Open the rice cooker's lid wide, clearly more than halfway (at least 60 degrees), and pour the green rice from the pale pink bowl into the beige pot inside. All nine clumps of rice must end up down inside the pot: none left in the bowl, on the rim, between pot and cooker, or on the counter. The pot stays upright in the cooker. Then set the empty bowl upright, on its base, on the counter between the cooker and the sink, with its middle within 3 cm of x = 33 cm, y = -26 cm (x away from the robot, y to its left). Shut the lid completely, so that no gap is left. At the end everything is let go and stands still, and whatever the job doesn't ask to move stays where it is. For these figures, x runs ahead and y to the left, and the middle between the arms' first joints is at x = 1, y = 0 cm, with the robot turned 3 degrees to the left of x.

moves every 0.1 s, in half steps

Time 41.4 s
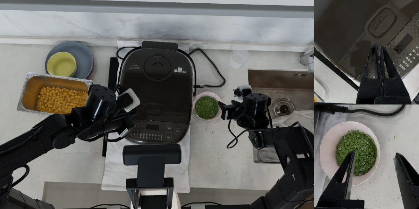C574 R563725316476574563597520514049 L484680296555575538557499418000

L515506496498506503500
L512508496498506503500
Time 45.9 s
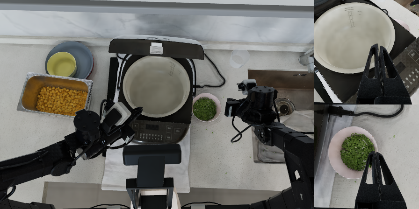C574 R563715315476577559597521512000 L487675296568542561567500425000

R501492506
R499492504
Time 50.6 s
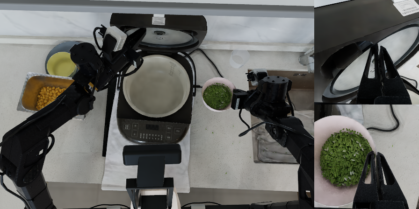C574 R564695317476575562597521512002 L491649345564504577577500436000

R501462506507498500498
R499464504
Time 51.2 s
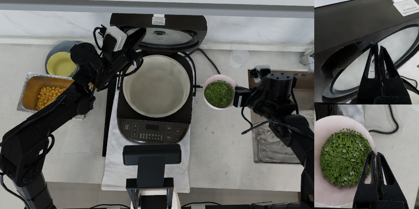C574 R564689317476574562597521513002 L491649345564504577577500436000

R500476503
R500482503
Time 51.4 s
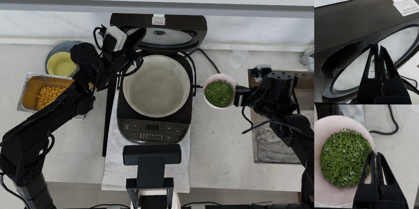C574 R564689317476574563597521513002 L491649345564504577577500436000

R499486502
R500486503
R500486503
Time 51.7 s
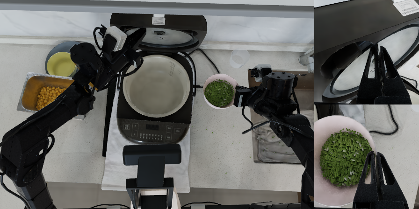C574 R564688317476574563597521513002 L491649345564504577577500436000

R500486503
R499490502
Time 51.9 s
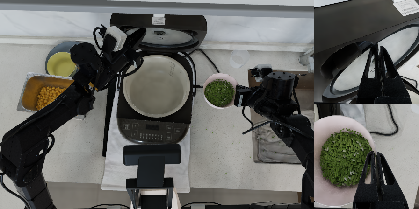C574 R563688318475573563597521513002 L491649345564504577577500436000

R499492502
R499496502
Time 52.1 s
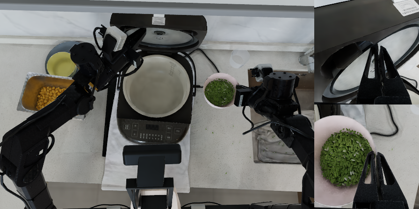C574 R563687318475573564597521513002 L491649345564504577577500436000

hold
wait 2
R478494507505494493498 L480506486501504498500
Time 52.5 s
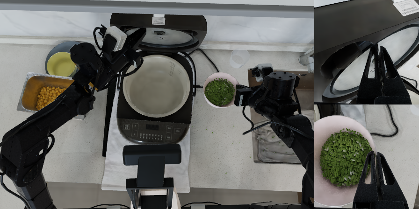C574 R563687318476573564597520514002 L491649345565504576576499435000

R456488510508488489498 L462510473502508497500
R431482515511480488498 L448514470504506498500
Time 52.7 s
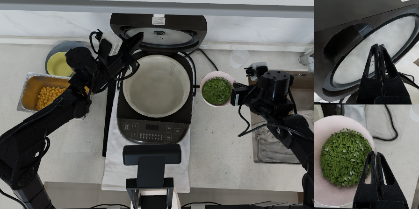C574 R559684319477571566597515518002 L487651342568503574574499432000

R422482516512476486498 L445506471505506496500
R428488515509478487498 L455506473504506498500
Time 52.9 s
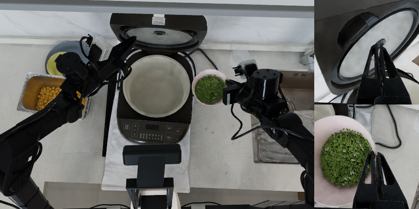C574 R552682321475569568596508526002 L483652339569501572572499431000

R428490515509478487498 L454506482503506500500
R425490516510478485498 L452502488502506497500
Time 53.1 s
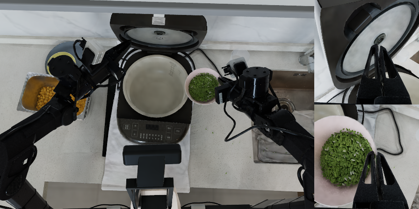C574 R546680322475568569594502533002 L479653338572500570570499428000

R431492515508480489498 L452500495502504497500
R428494515509480487498 L453498504504506498500
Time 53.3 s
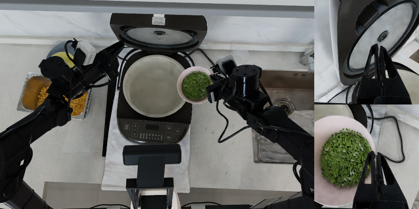C574 R540678324473566570592496539002 L475653337573499568568498427000

R426496518513478482498 L451496510504508498500
R440502512509482487498 L462496512
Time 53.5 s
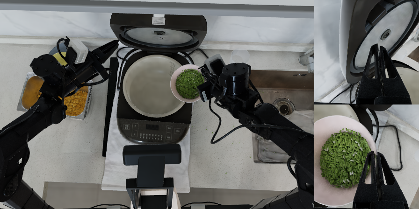C574 R534677325472564572589489545002 L471653338575498566566498425000

R439504513510482485498 L464496513504504498500
R432502516515480479498 L461492514505508496500
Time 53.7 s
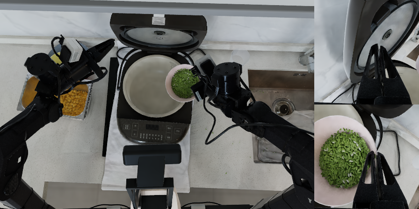C574 R529677327472562573585480549002 L468652339577496563563498423000

R445500512510486490498 L467496516
R443506511509484487498 L474498519503502500500
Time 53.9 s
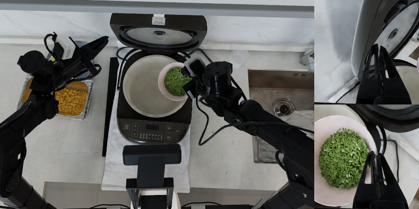C574 R524676328471560574581475553002 L465652341578496563563499422000

R435506515513478478498 L474494519503506500500
R445502512511484488498 L477496518
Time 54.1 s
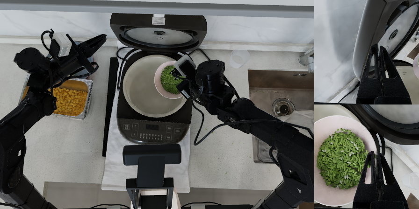C574 R519675329469558575575467556002 L463652342579495561561499421000

R442508513509484487498 L482494522503504500500
R435506515515480479498 L487492525502508497500
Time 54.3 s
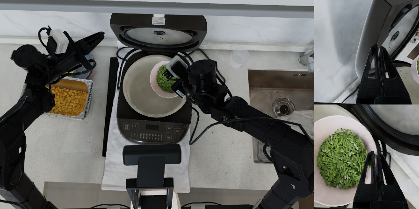C574 R514675331469556576570459559002 L462651344581494559559500419000

R429498513518478478498 L487492535501506498500
R438504508519478477498 L493494534
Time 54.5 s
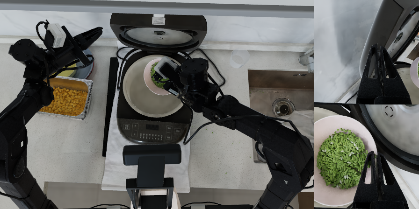C574 R508673332467553578562449560002 L461650347582493557557499418000

R454506502519478474498 L499490529503504500500
R467502498519478477498 L501490526
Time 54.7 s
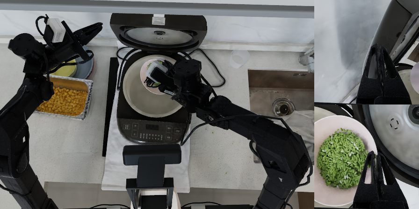C574 R504674333466551579551439561002 L461649350582493556556500417000

R476498495519480477498 L501494526500504500500
R481496492522482476498 L503494524
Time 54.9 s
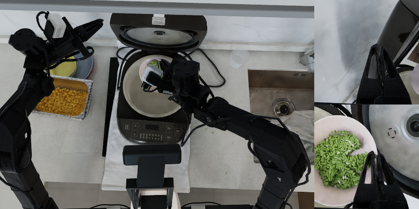C574 R502672333464547581542431559002 L461649352583493555555499417000

R481498489520482475498 L501492523501504498500
R480498486520480475498 L503492520
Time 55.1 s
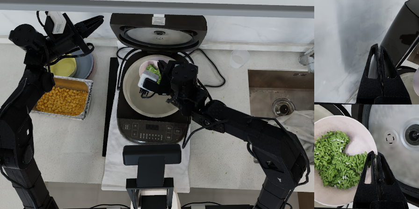C574 R501672332463544582530423556002 L462648354584492554554499416000

R482496487522482476498 L502496518502504501500
R483498486522484476498 L502496518
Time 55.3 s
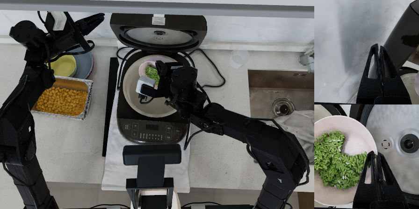C574 R499671331461540583520416550002 L462648356585492553553499415000

R483500483523484475498 L500494517
R483500483523484475498 L501494516501502498500
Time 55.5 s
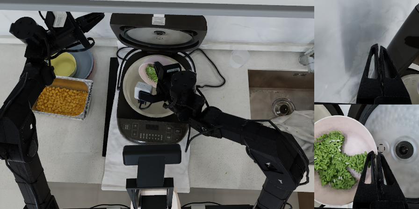C574 R498670330460537584509410543002 L462647357585492552552499415000

R483502483523484475498 L501496513
R484504484523486475498 L501498513502502501500
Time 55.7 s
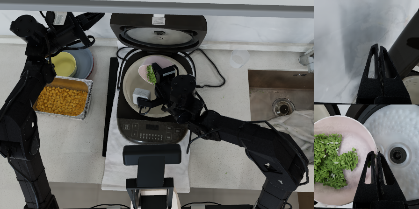C574 R496670329459533585498406535002 L463647359585492552552499414000

R483506483521486473498 L500498507
R481508482521486473498 L498498503
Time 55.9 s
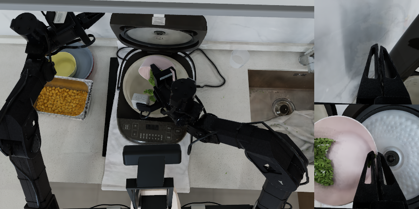C574 R495669327458529586487404526002 L463647359585492551551499414000

R481512482521486473498
R484516481521488473498
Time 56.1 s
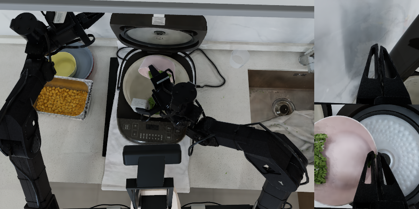C574 R494668326457525587478404517002 L463647359585492551551499414000

R488516486512492484498
R489518487510494485498
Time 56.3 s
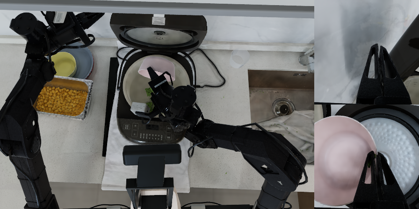C574 R493669325456523587472405511002 L463647359585492551551499414000

R489516487516492482498
R486518485514492480498
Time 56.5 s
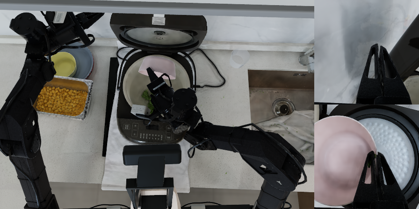C574 R493669325456520587466406505002 L463647359585492551551500414000

R486522485512494479498
R486520485515492479498
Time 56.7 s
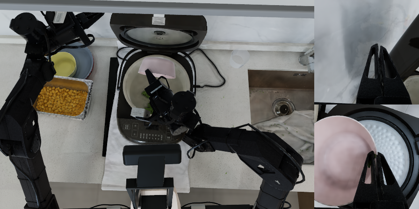C574 R492669324455518588460408498002 L463647359586492551551500414000

R489520487510494485498
R493518493502496494498
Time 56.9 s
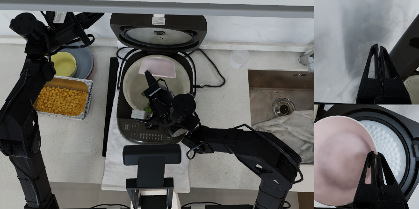C574 R491670323455517588457410495002 L463647359586492551551500414000

R493514495
R495510497
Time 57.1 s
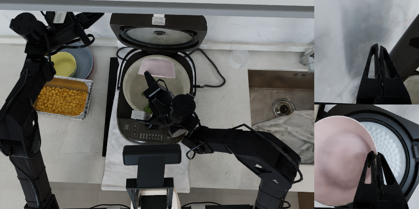C574 R491670323455517588457410495002 L463647359585492551551500414000

R495510497
R495510497
